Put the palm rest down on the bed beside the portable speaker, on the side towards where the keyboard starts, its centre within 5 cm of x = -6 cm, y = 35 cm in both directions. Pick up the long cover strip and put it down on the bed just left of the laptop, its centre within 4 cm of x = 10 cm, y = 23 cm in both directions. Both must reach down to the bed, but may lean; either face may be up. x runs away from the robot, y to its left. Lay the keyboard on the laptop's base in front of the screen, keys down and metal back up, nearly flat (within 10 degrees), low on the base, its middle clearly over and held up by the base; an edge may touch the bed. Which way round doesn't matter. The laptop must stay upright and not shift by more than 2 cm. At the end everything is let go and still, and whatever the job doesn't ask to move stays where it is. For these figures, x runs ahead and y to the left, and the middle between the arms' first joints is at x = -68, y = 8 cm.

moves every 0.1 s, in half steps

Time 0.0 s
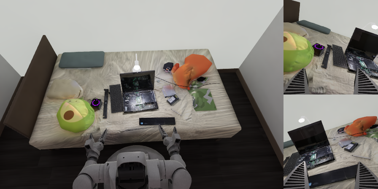C556 R547804375492536593596529497119e521764218 L415809366497539592594470516119e438761206

R492504510500498504460 L504504510498504502500
R483510517500494506460 L507508522496508504500
R468518534499488512460e553564525 L516512545494514508500e420572538
R456524548499484518486e570584540 L523514563492518510500e397598565
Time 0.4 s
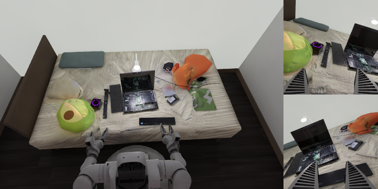C556 R543806379485535592593536501063e525772221 L416812371501543590596474511119e431769211

R464518538500488510494 L522508551494516510500
R466516538502488510500 L521508553494516510500
R458522546501484516500e541564554 L521516559490520509500
R453526554499482520500e547570566 L525516571489522511500
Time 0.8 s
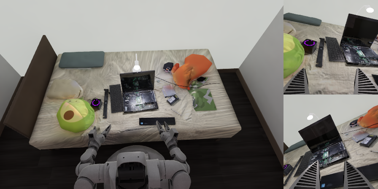C556 R535811387473533590589545510060e533784231 L420816381509550586598481501119e417785227

R451526556499482518500 L522512575489522511500
R453524556499484518500 L524514573489522511500e415552638
R453524556501484518500 L520512573489522513500e415532636
R451522552499486518480 L516516573489522515500
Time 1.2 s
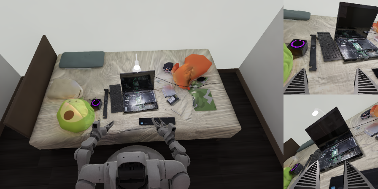C556 R526816397459530586581556519054e538795245 L426820395518558580598487487119e401794253

R446524547497486520480 L516514575489522513500
R444520543495486522492 L508516573489520515500
R444522537491488522500 L504518572489520517500
R438522533489490521500 L506518572489520515500
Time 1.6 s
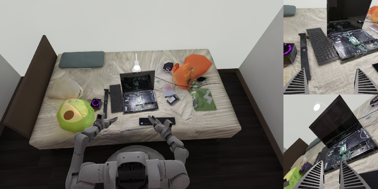C556 R515822405448527581570568522039e538801257 L431825408525566571596494473119e383788277

R442520529489492521500 L503512568489518513500
R441520527489494523500 L501512562487510513460
R435522527485494523500 L499514558485504511460
R441520523487494521500 L493508552488502509460
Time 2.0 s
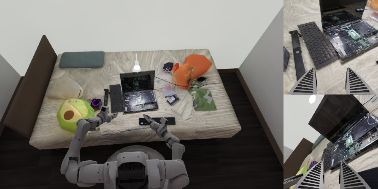C556 R504827410441526576558580518039e534803268 L434830417525575561594497466071e376778298

R439518523487494521500 L490506542486494507460e490450582
R435522525485494523500 L491512530482488507460
R439516521487494521500e494504540 L486506531486486505460
R439516523487494521500e502504540 L495508526484484503472
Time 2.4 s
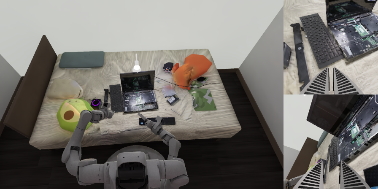C556 R492831414434524571544589511039e530804277 L433834422518583553596496474005e377770313

R443526525485494521500 L501518516480482503490e503446570
R449520525487496519500 L501514516482484501500e481412563
R441516523487494521500 L474502531486478503500
R433518523487492525500e498498548 L474502535484476505500
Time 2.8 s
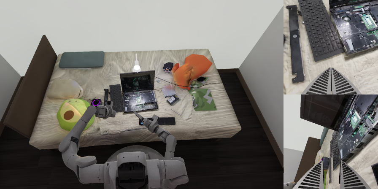C556 R482836418429521567530595503039e529804285 L437843420512591539598494484000e377757326

R439516521487494521500e506500542 L476492537488478505500e505390570
R449520525487496519500 L476480549490478505500
R443524527485496521500 L488492539484478503500
R447516525489496521500 L494492538488482501500
